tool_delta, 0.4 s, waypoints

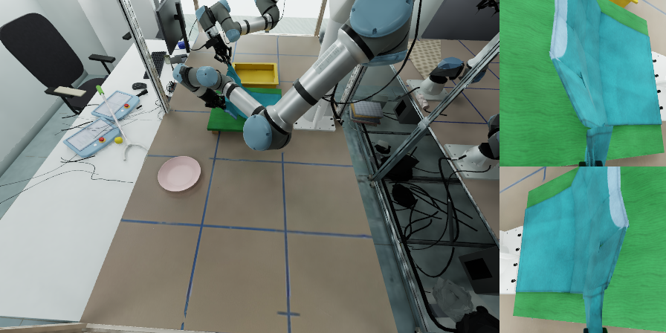R -130 751 1322, 47 82 -33, -85 52 6, 12. L -140 772 933, 51 81 28, 85 -52 -5, 12. Camera 995, 1 82 57, 100 -1 0

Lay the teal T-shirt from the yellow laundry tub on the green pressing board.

R483590554518500505489 L483415552482501494488
